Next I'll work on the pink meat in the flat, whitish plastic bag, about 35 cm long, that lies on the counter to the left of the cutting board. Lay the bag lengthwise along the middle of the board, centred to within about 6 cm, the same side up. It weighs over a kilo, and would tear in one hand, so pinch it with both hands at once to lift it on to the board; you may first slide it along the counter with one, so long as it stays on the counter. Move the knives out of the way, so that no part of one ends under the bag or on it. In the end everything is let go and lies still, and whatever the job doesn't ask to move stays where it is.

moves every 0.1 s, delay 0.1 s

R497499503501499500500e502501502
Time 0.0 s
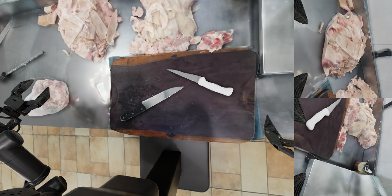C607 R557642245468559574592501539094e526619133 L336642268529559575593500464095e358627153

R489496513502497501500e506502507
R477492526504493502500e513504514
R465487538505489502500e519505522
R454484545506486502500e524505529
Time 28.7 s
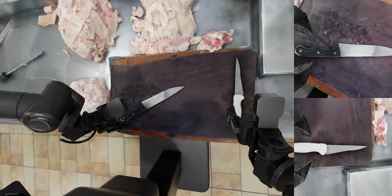C607 R537659239500593537600500500051e573531176 L428660231510599506548500412059e354552238

L507502499
L505501499500499501500
L505501499
L506501499
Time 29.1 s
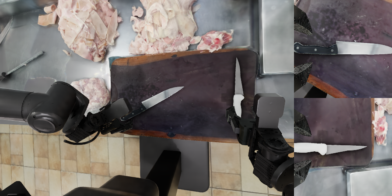C607 R537659239500593537600500500051e573531176 L430660230509599505549500413060e357552239

L506501499500499500500
L504501499
L502501499
hold
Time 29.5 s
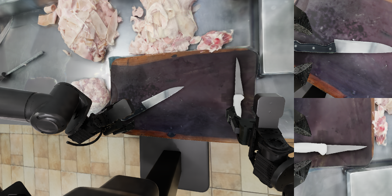C607 R537659239500593537600500500051e573531176 L432660230509599506550501413060e359552240

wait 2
L501512501
L501523502
L500527499
L499524498
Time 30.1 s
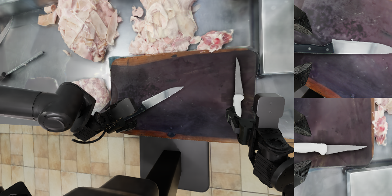C607 R537659239500593537600500500051e573531176 L433665231509599506550501413060e360555241

L499520498
L499516499
L500510499
L500508499500500500493
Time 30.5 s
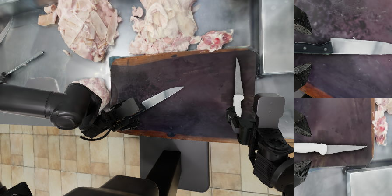C607 R537659239500593537600500500051e573531176 L433672231509599506550500413060e362560242

L500509500500500500493
L499509499499500500494
L499507499
L499506499
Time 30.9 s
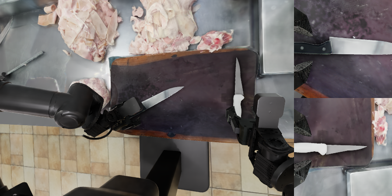C607 R537659239500593537600500500051e573531176 L433675231509599505550500413053e362562242

L499506499
L499506500
L499505500
L500502500500500500460
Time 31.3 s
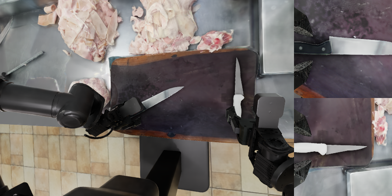C607 R537659239500593537600500500051e573531176 L433677231509599505550500413053e363563243

L500501499500500500460
L499500499500500500460
L499501499500500500470
L499501499500501500470
